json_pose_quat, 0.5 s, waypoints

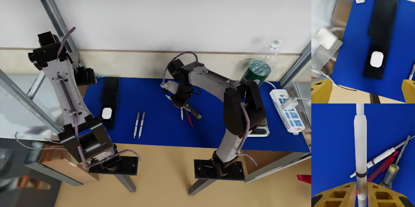R 282 -56 97, 8 5 -100, 83 -56 4, 10. L 241 353 278, 39 10 -91, 26 -97 0, 76. Camera -198 32 828, 54 3 -84, 5 -100 -1
{"right": {"position": [0.282, -0.056, 0.097], "rotation": [0.005, -0.881, -0.470, -0.048], "gripper": 0.010}, "left": {"position": [0.241, 0.353, 0.278], "rotation": [0.025, -0.970, -0.127, -0.207], "gripper": 0.076}}

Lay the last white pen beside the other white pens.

{"right": {"position": [0.263, 0.029, 0.097], "rotation": [0.020, -0.676, -0.736, -0.030], "gripper": 0.005}, "left": {"rotation": [0.025, -0.970, -0.126, -0.207], "gripper": 0.077}}
